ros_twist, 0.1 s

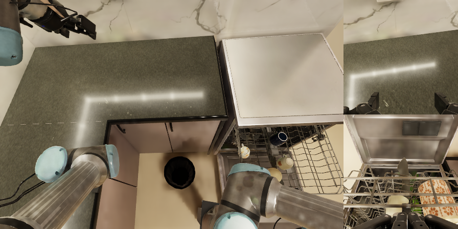R 272 -670 626, 69 25 -68, -34 94 0, 0. L 383 302 1280, 45 10 -89, 19 -98 -1, 88. Camera 33 -155 1662, 40 21 -89, 33 -94 -7

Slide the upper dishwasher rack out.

right_twist: {linear: {x: -0.057, y: -0.020, z: 0.000}, angular: {x: 0.00, y: 0.00, z: 0.00}}
right_gripper: {position: 0.000}
left_twist: {linear: {x: 0.000, y: 0.000, z: 0.000}, angular: {x: 0.00, y: 0.00, z: 0.00}}
left_gripper: {position: 0.088}
